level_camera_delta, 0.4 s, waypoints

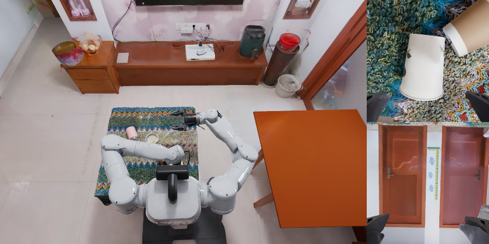R -88 1068 644, -99 13 -1, 1 0 -100, 77. L -53 1247 441, 4 98 20, -45 -16 88, 78. Camera 1362, -1 86 51, 100 1 0

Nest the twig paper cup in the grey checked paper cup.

R500500500500500500502 L518511498492512512501
